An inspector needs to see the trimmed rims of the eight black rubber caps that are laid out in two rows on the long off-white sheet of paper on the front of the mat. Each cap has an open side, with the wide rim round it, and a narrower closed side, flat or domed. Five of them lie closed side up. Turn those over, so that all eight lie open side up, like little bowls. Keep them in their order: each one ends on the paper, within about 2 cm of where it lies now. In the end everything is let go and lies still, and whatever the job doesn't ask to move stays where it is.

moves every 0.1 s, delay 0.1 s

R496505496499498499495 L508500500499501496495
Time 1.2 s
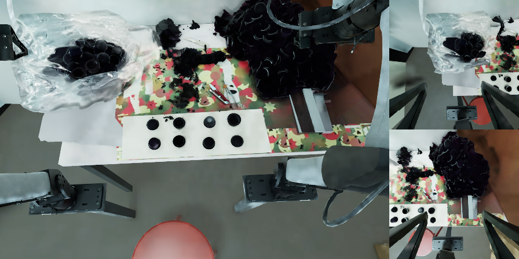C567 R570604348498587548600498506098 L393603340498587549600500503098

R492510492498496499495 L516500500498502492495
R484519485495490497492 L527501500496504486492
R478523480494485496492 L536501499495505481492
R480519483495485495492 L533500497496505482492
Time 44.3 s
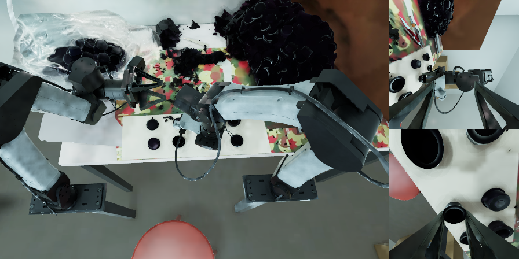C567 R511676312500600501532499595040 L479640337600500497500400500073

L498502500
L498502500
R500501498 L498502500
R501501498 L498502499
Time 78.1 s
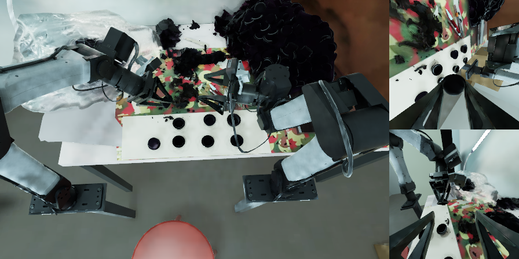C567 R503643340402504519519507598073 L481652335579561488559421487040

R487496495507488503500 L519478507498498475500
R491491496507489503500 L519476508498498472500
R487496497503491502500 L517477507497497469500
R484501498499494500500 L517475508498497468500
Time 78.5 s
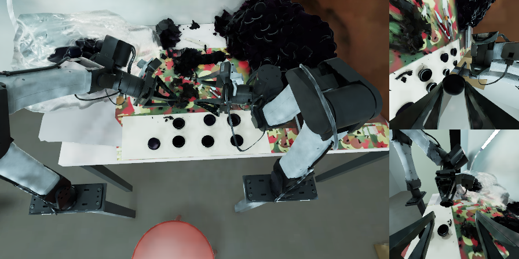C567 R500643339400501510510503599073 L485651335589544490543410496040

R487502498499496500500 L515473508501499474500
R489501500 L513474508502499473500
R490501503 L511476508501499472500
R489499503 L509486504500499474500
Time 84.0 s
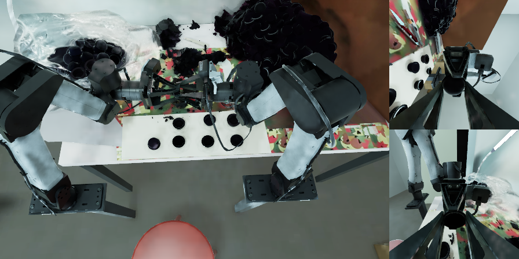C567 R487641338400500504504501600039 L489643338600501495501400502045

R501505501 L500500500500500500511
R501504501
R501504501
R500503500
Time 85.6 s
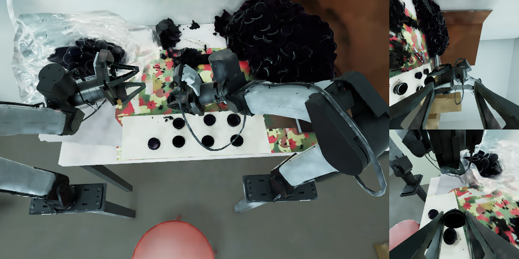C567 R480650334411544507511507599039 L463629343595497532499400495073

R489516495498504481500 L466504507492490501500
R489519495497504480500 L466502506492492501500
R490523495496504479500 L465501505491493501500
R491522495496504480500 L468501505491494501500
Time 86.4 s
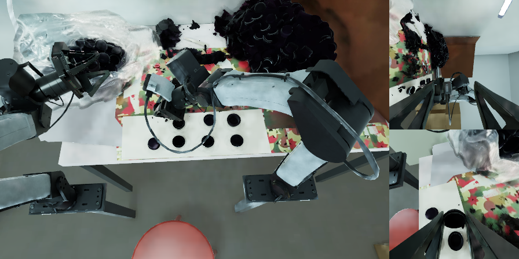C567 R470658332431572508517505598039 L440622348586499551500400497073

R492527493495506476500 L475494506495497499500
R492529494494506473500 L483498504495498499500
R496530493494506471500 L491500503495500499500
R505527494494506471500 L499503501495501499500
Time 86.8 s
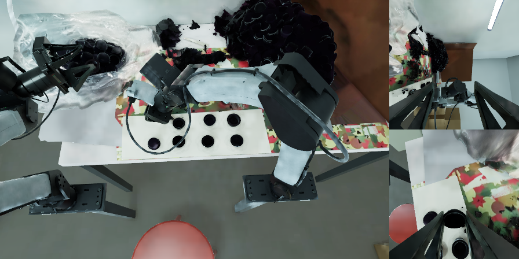C567 R462666331450587507521504598039 L433619349584499555500400498073

R511525494494507470500 L499503502496501499500
R515522494494506469500 L498503502497500499500
R516519493494506469500 L498502502
R522517490493506467500 L498502503
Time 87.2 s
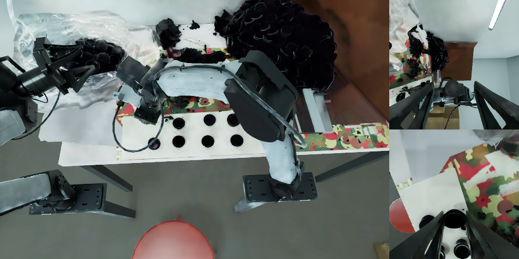C567 R460671331473596505526502596039 L433620349584499554500400499073

R528515487493505468500 L498502503
R529512486494504473500 L498502503
R528511487495503479500 L498502503
R523510489496503483500 L498502503
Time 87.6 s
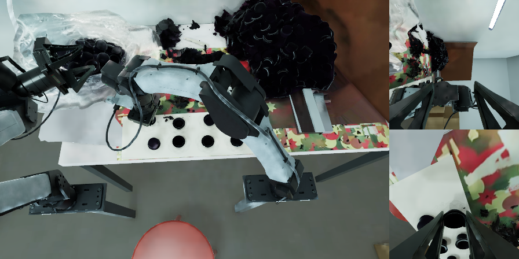C567 R463675330495600502530500596039 L433620349584499554500400499073

R514508493497502490500 L498502503
R507506496498501495500 L498502503
R504504497498500498500 L498502503
R504503497 L499503503
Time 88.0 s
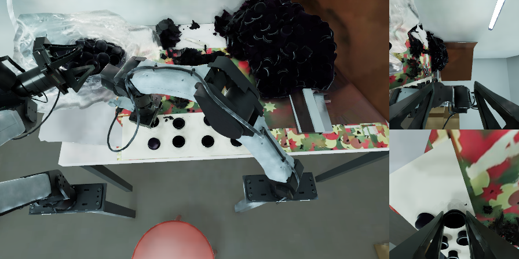C567 R464676330499600501531500595039 L432619349584499554500400499073

R504503497 L499503502
R505503497 L500503501
R506503497 L500503501
R506503497 L500503501
R506503497 L500502501
R506503497499501497500 L500502501
R506503497499501497500 L500503501
R505503497 L500502501
R505503497 L500502501
R505503497 L500502501
R505503497 L500502501
R505503497 L500502501
R510509494498501496500 L500502501
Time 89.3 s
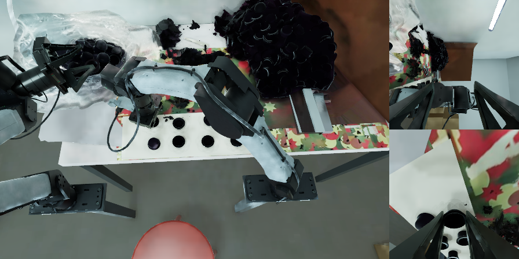C567 R464676330499600501531499595039 L432620349584500554500400500073

R515515492496502493500
R514514492497502494500
R511511494497501495500
R506504497499500497521
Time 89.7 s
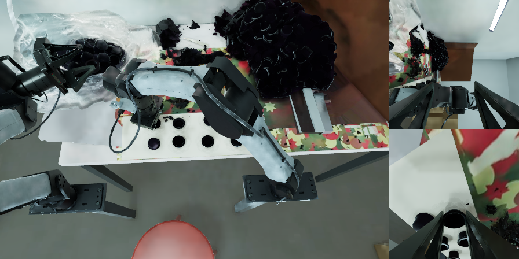C567 R465678329502600500532500595039 L432620350584500554499400501073

R501498499500499499521
R502486499500502499513
R504475498500504499500
R504460493500505499500
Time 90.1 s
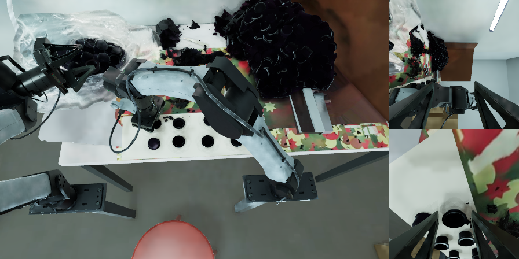C567 R465677329502600499532500595059 L432620350584500554499400501073

R505449488499505499500
R508455474500505499500
R511464463500505500500
R513476463500504499500
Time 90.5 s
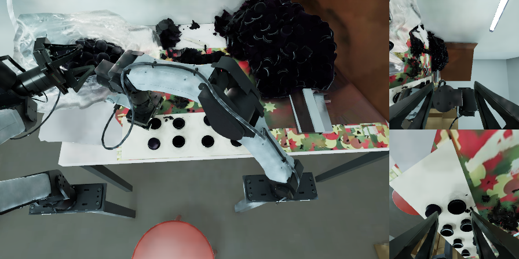C567 R465667325502600500537500593059 L432620350584500554499400501073

R513491468499505498500
R511501477500505499500
R510505480500505499500
R506501483501504501500
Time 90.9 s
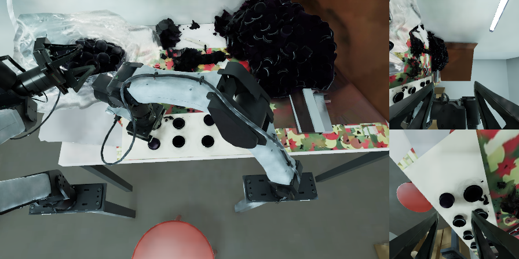C567 R468668316505600498539500592059 L432620350584500554499400501073

R500495486501503503500
R498494492501503504500
R498495496501502504500
R498497498501502504500
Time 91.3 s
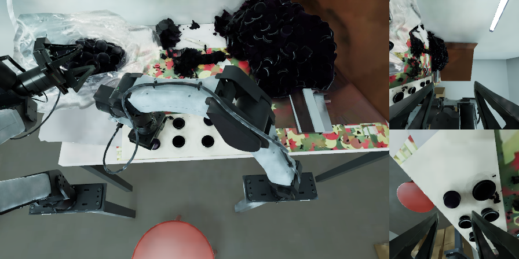C567 R469670313505600498541499591059 L432620350584500554499400501073

R498499498501501504500
R497499498501501504500
R497497498501501503500
R499494498
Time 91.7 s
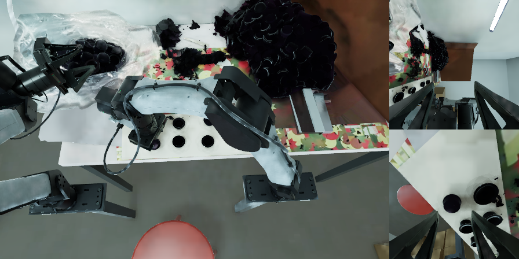C567 R467673313503600499543499590059 L432620350584500554499400501073

R500493498
R501493497
R502493497
R502493497
R502493497
R502493497
R502493497
R502494497
R502494497
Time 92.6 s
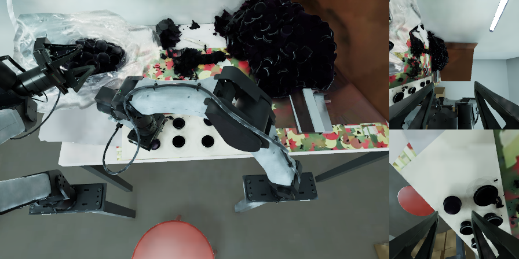C567 R467672313502600500543499590059 L432620350584500554499400501073

R501495498
R501497499
R502498499
R502498499
R502498499
R502498499
R502498499
R502498499
hold
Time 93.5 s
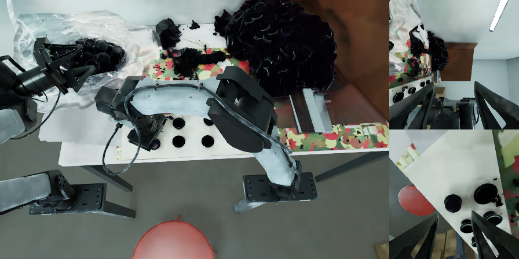C567 R467671312501600500543499590059 L432620350584500554499400501073

hold
hold
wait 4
R499508500
R498513499
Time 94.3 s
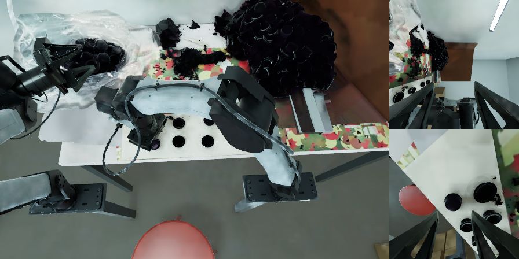C567 R468671312501600500543499590059 L432620350584500554499400501073

R497514499
R495516500
R494516501
R495518501
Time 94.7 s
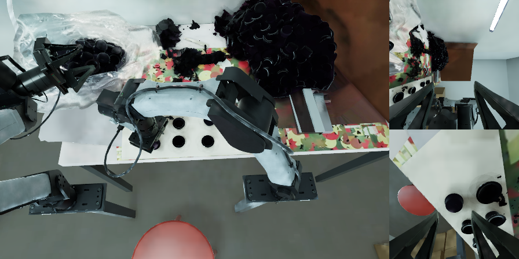C567 R468673312502600500543499590059 L432620350584500554499400501073

R496518501
R496519501500500499500
R497519501
R496516501500500499495
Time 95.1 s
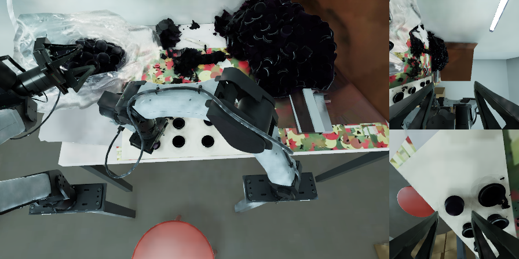C567 R468674311500600500543500590059 L432620350584500554499400501073

R496514500499500499495
R497514500499500498493
R498514500
R498514501
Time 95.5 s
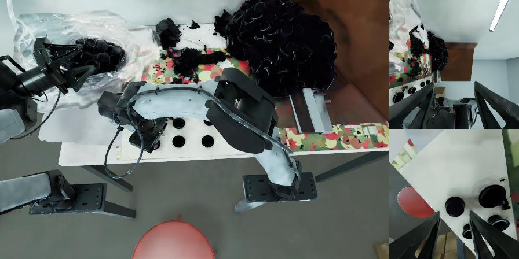C567 R467675311500600501543500590051 L432620350584500554499400501073

R497514501
R497514501
R498514501
R498513501
R497513501
R497513501
R497513501
R497513501
R497513501
R497511501
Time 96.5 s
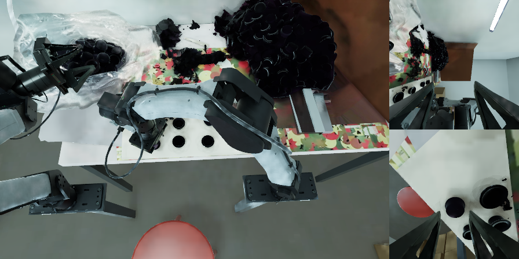C567 R468677311502600500543499590051 L432620350584500554499400501073

R496505502
R495499502
R495497502
R496497502
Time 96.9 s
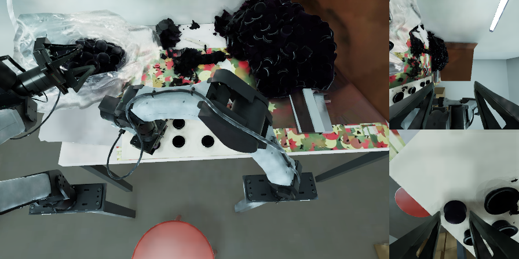C567 R468679311503600499543499590051 L432620350584500554499400501073

R497498501
R498499501
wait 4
R500500500500500500495
R500500500500500500495
